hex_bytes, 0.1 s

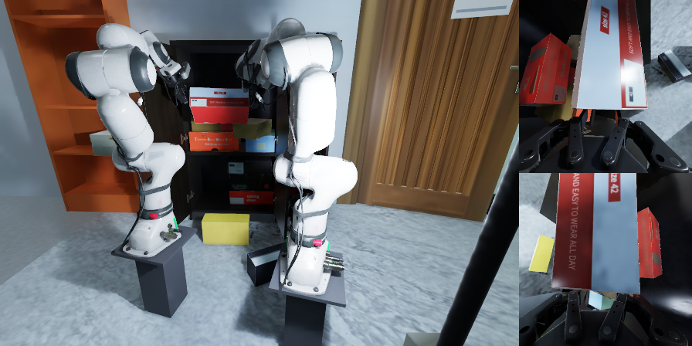R -49 78 1337, -35 67 66, -7 -72 69, 57. L -364 68 1303, 38 81 45, 10 45 -89, 57. Camera 921, 0 33 94, 100 -1 0

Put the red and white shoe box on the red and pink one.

83E9017E27978277CA5FB84B74C7AD8648058245E0
